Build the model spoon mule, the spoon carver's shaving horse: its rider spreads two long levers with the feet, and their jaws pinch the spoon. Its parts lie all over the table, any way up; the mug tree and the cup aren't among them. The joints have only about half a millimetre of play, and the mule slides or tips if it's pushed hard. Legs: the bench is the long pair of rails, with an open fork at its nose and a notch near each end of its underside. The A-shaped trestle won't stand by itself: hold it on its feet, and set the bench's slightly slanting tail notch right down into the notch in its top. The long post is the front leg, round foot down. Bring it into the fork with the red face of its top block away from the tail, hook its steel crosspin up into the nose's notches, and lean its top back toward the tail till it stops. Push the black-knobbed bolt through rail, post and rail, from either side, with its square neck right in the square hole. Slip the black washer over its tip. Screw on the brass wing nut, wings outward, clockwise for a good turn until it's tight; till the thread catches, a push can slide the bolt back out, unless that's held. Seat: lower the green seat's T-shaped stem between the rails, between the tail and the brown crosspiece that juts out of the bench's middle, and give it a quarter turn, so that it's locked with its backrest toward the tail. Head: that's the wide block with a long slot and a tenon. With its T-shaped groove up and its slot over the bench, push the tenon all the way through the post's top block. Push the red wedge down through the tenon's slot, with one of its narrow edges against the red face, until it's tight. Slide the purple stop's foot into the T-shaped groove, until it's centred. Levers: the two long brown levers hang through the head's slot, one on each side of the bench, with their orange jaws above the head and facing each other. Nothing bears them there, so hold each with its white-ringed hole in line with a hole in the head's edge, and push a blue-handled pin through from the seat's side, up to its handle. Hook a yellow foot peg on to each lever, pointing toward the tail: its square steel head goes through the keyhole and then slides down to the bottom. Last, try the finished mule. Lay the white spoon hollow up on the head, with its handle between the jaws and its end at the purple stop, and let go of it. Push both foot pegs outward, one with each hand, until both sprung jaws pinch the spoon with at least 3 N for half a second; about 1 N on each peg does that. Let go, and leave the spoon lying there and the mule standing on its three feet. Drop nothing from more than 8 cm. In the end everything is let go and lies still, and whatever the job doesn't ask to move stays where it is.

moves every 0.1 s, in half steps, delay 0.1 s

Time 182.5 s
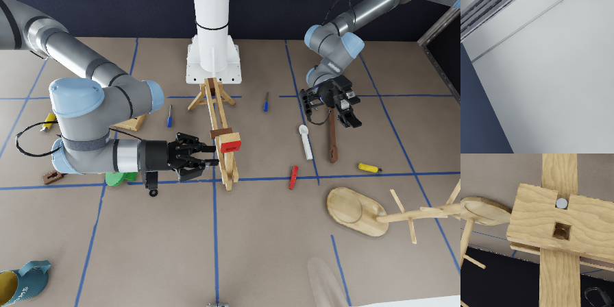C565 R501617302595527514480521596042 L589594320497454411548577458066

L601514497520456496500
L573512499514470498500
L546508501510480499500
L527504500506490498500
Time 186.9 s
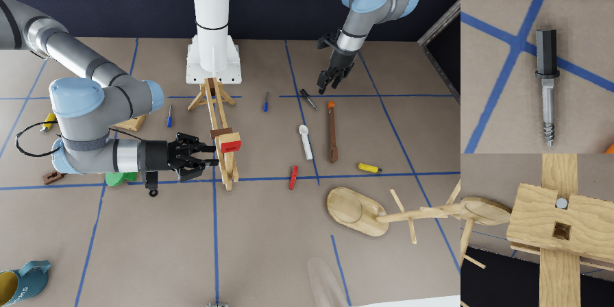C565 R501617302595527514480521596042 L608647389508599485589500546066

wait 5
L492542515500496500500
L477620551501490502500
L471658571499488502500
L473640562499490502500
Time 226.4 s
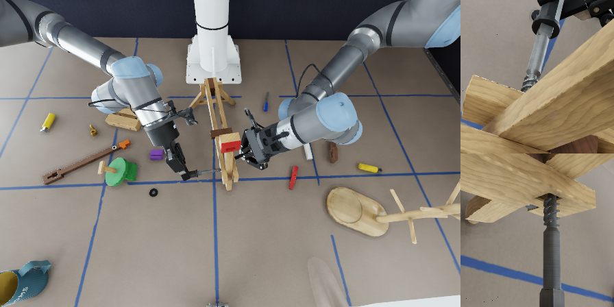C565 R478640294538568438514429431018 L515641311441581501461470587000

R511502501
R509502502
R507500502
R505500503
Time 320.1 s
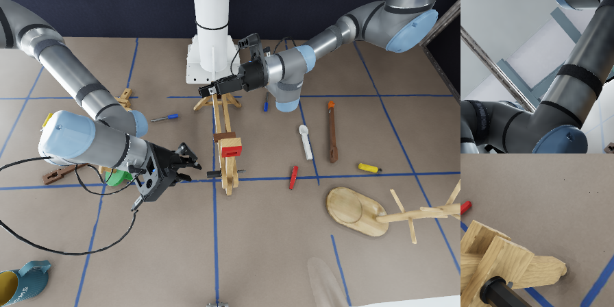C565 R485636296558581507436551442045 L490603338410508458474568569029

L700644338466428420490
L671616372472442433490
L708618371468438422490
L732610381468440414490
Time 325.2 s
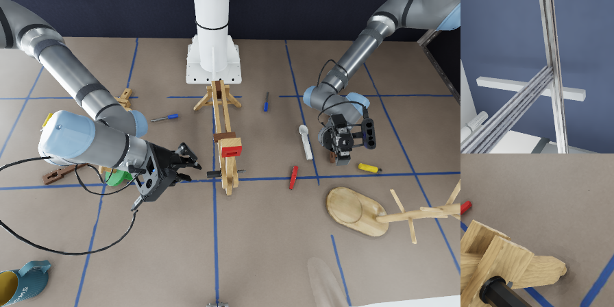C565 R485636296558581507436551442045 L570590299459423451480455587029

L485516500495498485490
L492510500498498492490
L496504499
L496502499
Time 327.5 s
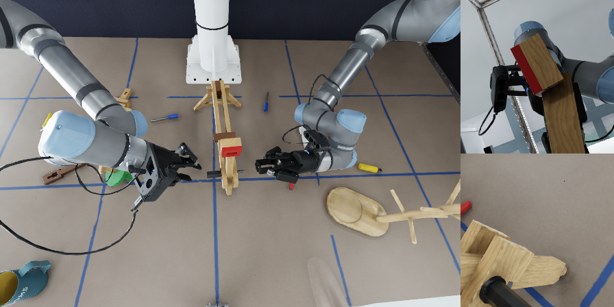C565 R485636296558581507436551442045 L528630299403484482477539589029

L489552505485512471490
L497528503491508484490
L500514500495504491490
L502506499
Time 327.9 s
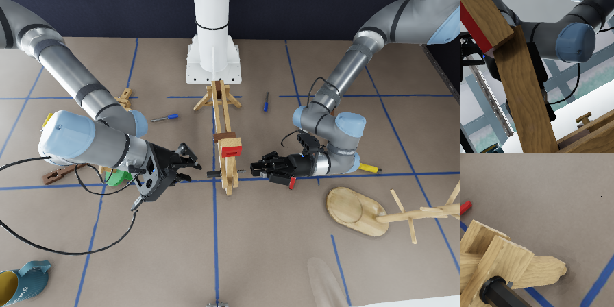C565 R485636296558581507436551442045 L526638300401498488489549586029

hold
hold
hold
hold
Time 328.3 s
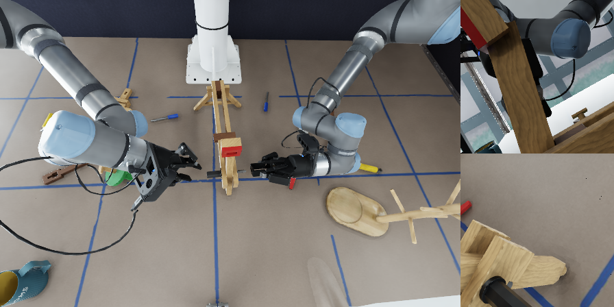C565 R485636296558581507436551442045 L526639300401499489490550586029

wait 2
R502502501500500500460 L496500499
R507504502499500498460 L491500498
R511506501499500498460 L487500498499500502490
R513508500 L485500498
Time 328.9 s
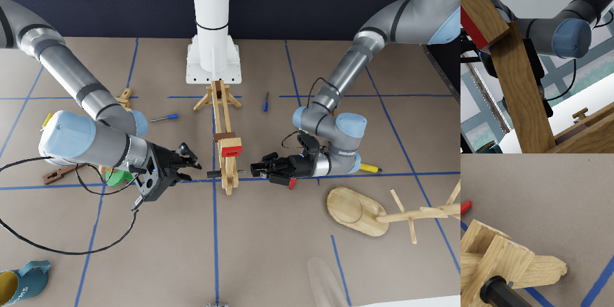C565 R485636296558581507437551442037 L526638300401499489490550586029

R511508501500500500471 L487502500
R511508501500500500486 L490502501
R511508501500500500494 L490504503
R511508501498500501495 L493504504
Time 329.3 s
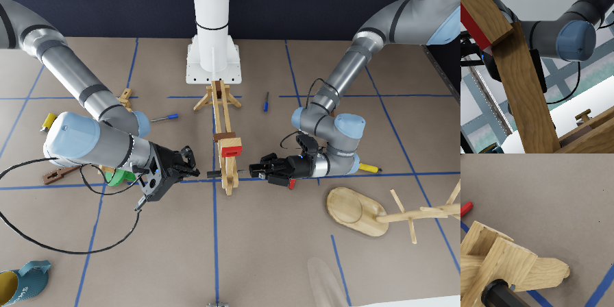C565 R486637297559581507437551442003 L525638299401498488489551586029

R511506501 L495504504
R508506500 L495504504
R508506500 L497504503
R508506500 L499502502
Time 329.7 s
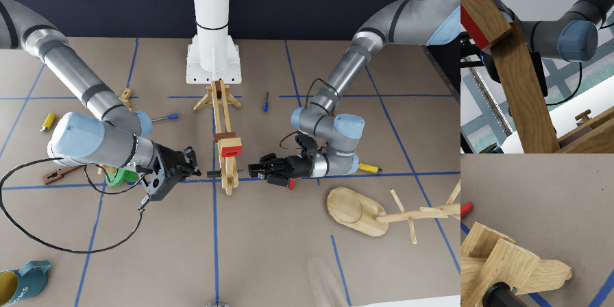C565 R487638297559581507437551442000 L524638299401498489489551586029

R508506500
R508506500
R506504500
R506504500
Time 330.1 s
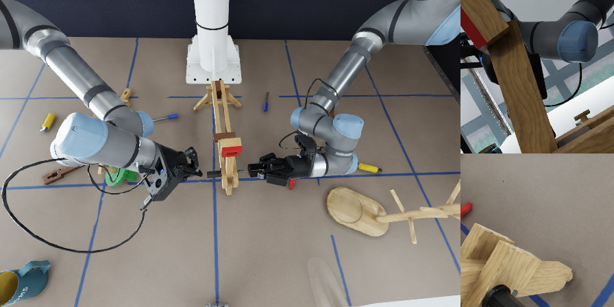C565 R488639297559581507437551442000 L524638300401498489489550586029

R506504500
R506504500
R506504500
R506506500
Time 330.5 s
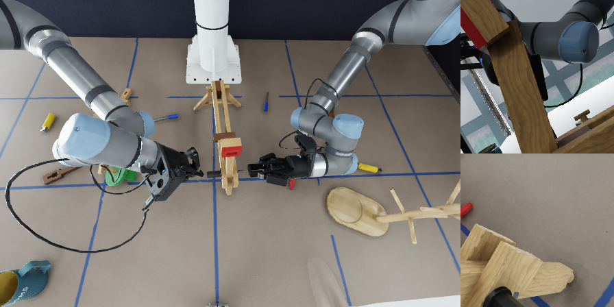C565 R489639297559581507437551442000 L524638300401498489489550586029

R506506500
R506504500
R504502501
hold
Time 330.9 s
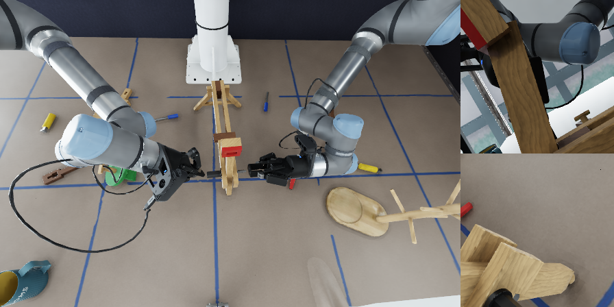C565 R490640297559581507437551442000 L524638300401498489489550586029

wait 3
L494500500
L487500498
L482500497
L479500498
L477500499
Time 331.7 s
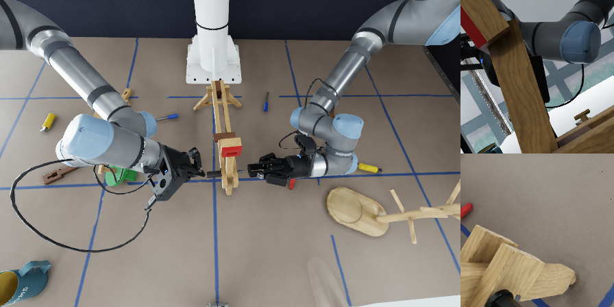C565 R490640297559581507437551442000 L524638299401498489489550586029

L475500499
L479502500
L483500499
L485500500
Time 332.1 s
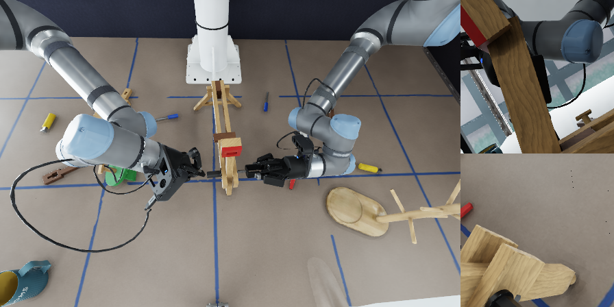C565 R490640297559581507437551442000 L521638299401498489489550586029

L488498502
L488500503
L489500505
L487502506
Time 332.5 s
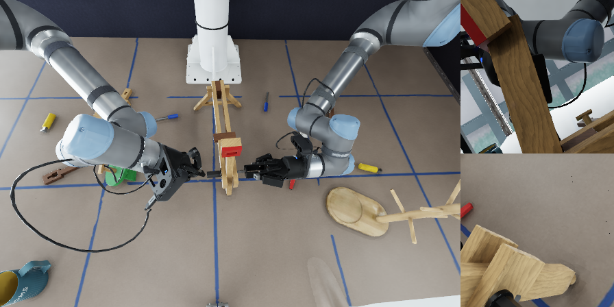C565 R490640297559581507437551442000 L521638299401498488489550586029

L487502506
L487502504
L488502502
L489502499
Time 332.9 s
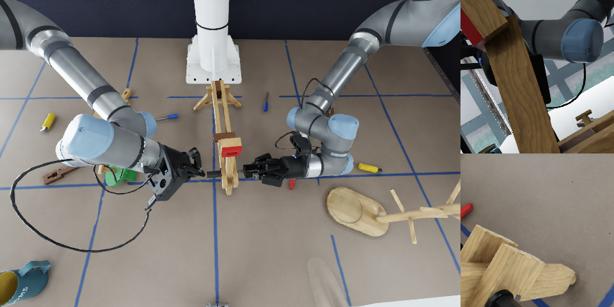C565 R490640297559581507437551442000 L520638299401498488489550586029

L489502497
L487500500
L485498500
L485498500
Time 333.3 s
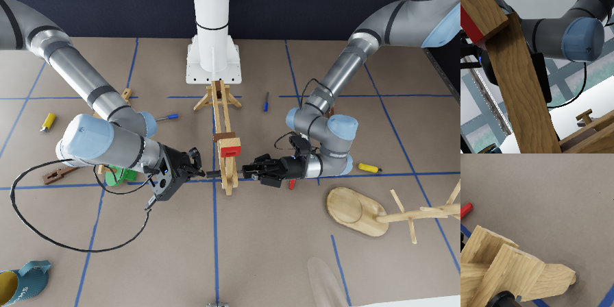C565 R490640297559581507437551442000 L519639299401498488489550586029

L486500502
L484500501
L482498503
L482500503
L482500503
L480500504
L481500506
R505500503 L479500506
R505498503 L479500506
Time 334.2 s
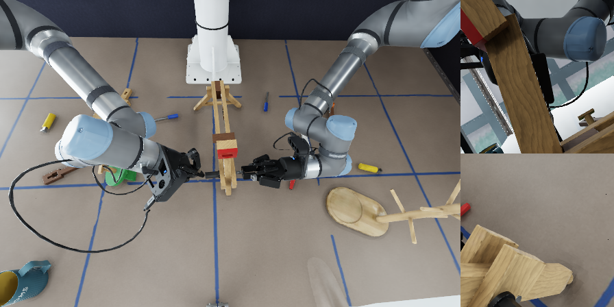C565 R490640297558581506436551442000 L519638298401498488489551586029

R505498503 L477500507
R505498503 L477500507
R505498503 L475500505
R505498503 L475500507
R507498502 L475500507
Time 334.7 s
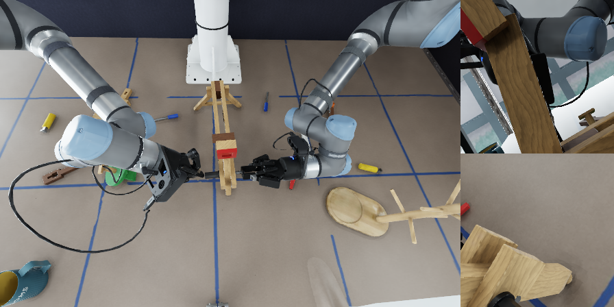C565 R489640296558581506436551442000 L518638298401498488489551586029

R507498504 L477500507
R507498504 L477500507
R507496504 L479500506
R507496504 L479500506
R507496504 L479500506
R507496504 L481500506
R507496504 L481500506
R507496504 L481500506
R508496506 L481500508
R508496506 L481500508
R508496506 L481500508
R508496506 L483500507
R508496506 L483500507
R508496506 L483500507
R507496504 L483500507
R507496504 L483500507
R507496504 L483500507
R508496506 L483500507
R508496506 L488500508
R508496506 L490500509
R508496506 L492498509
R507496504 L494498508
R507496504 L497498509
R507498504 L498498509
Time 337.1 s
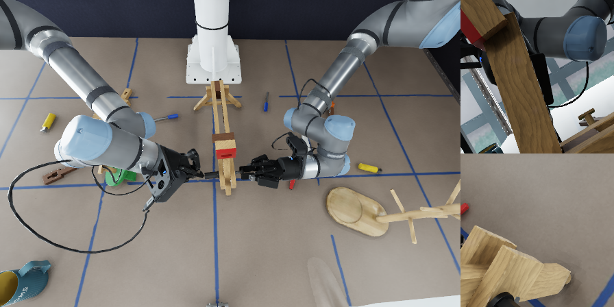C565 R489640296558581506436551442000 L517638298401498488489551586030

R507498504 L498498507
R507498504 L500500506
R506498505 L500498506
R505498503 L502498506
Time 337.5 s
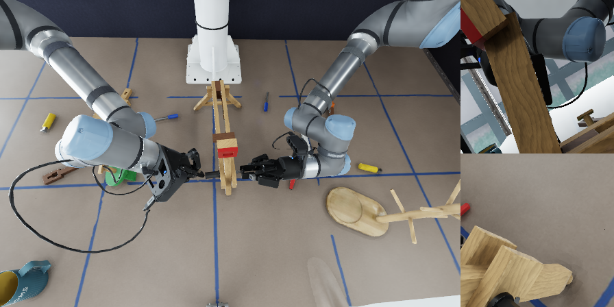C565 R490640297558581507436551442000 L518638298401498488489550586030

R505498503 L502498506
R504498501 L503498503
L503500503
L505498503
L505498503
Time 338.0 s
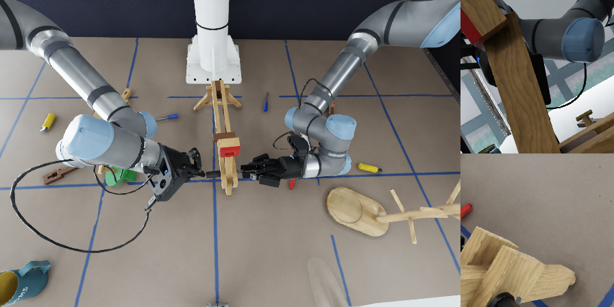C565 R490640297559581507437551442000 L518639299401498488489550586030

L505498503
R496502499 L504498501
R496502499
R496502499
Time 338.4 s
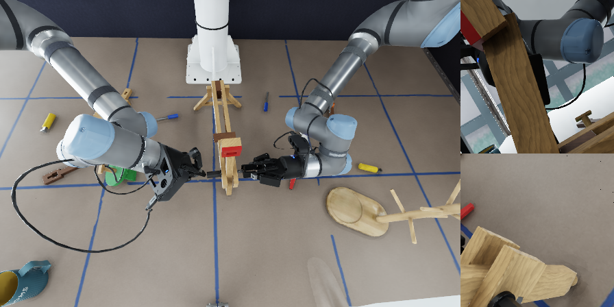C565 R491640297559581507437551441000 L519638299401498489489550586030

hold
hold
hold
hold
hold
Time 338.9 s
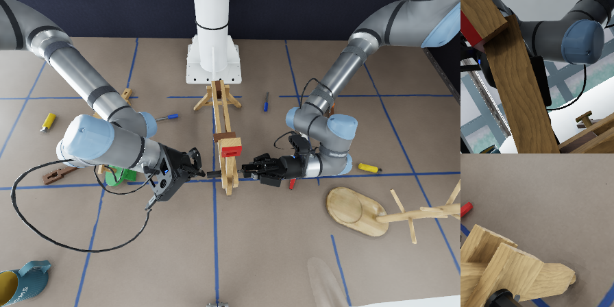C565 R490640297559581507437551442000 L519638299401498489489550586030

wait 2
L496500501
L496500499
L494500500
L492500500
L489500499
L489500499
L489502499
L489502499
L490502501
L492504502
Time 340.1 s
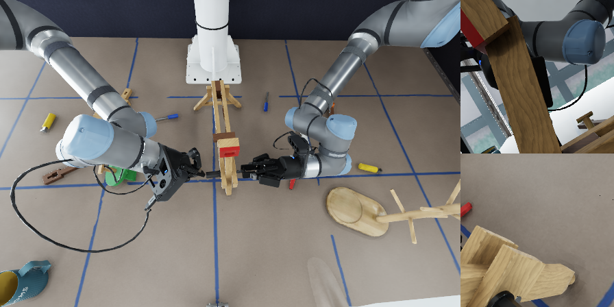C565 R490640297559581507437551442000 L518638299401498489489551586030

L492504502
L492504502
L494502502
L494502502
L496502501
hold
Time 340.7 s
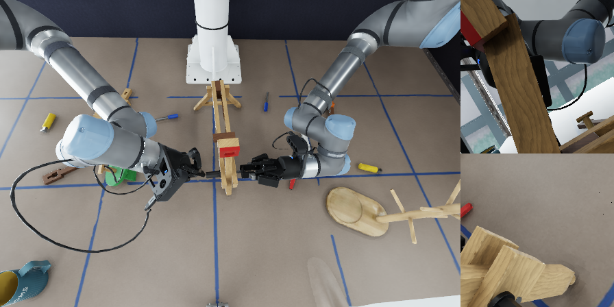C565 R490640297559581507437551442000 L517638299401498489489550586030

hold
hold
L500500500
L498498501
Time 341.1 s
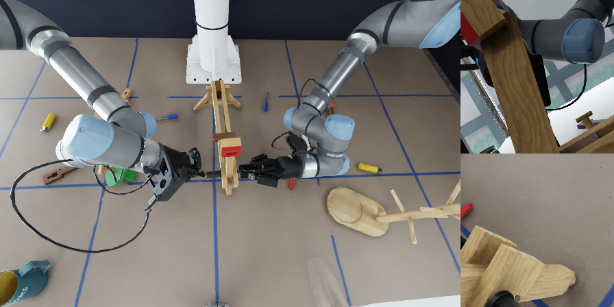C565 R490640297559581507437551442000 L517638299401498489489550586030

L496498499
L494498500
L493498498
L491498498
L491500498
L493500498
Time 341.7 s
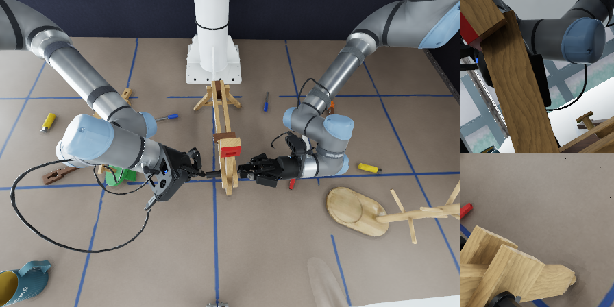C565 R490640297559581507437551442000 L516638299401498489489550586030

L493500498
L494500500
L494500500
L494500500
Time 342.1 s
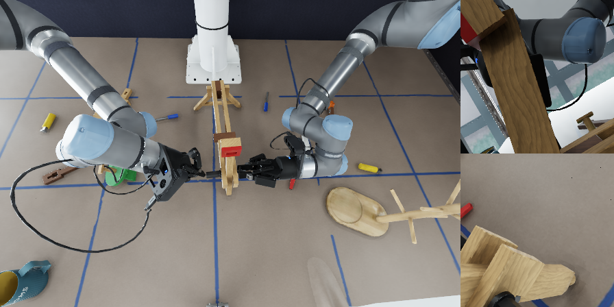C565 R490640297559581507437551442000 L515638299401498489489550586030

L496500499
hold
hold
hold
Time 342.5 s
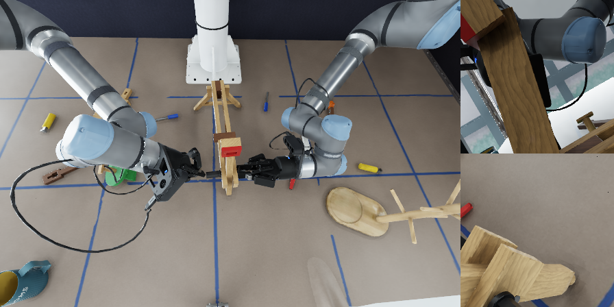C565 R490640297559581507437551442000 L515638299401498489489550586030

hold
L500500500500500500514
L500500500500500500513
L500500500500500500513
L500500500500500500513
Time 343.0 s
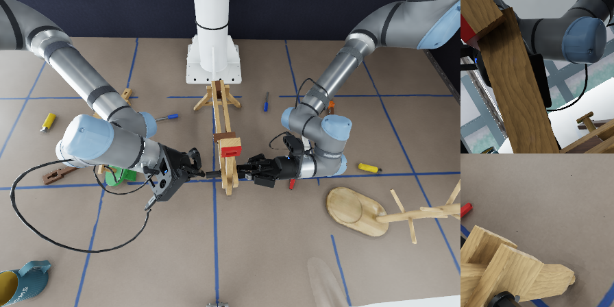C565 R490640297559581507437551442000 L515638299401498489489550586030

L500500500500500500513
hold
hold
hold
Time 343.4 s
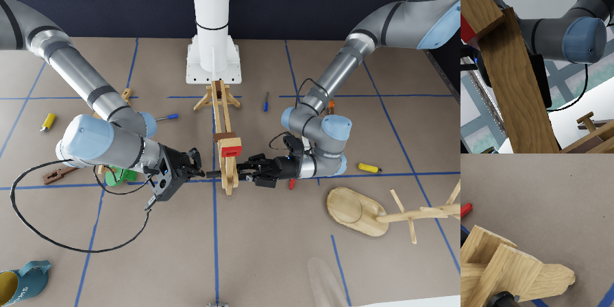C565 R490640297559581507437551442000 L515638299401498489489550586043

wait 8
L537500504
L603502511
L638502515
L624498511
L592498508
L554496505
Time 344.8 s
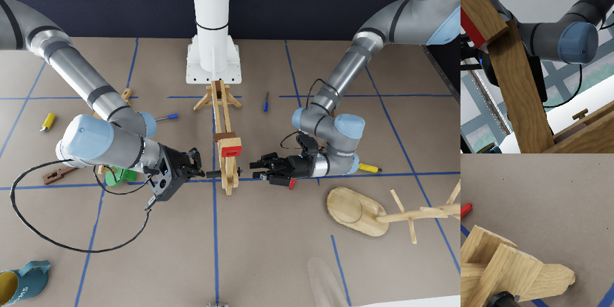C565 R490640297559581507437551442000 L527639300401498489489550586043

L529496500
L516496499
L510496497
L506496498
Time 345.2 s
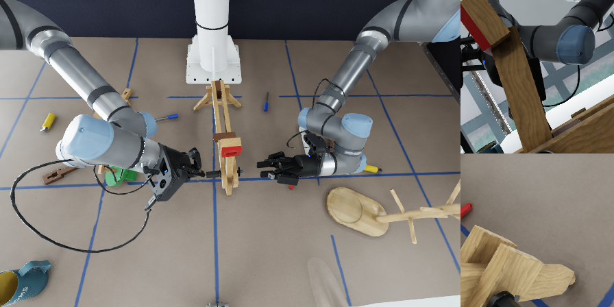C565 R490640297559581507437551442000 L532639301401498489489550586043

L503498497
hold
hold
hold
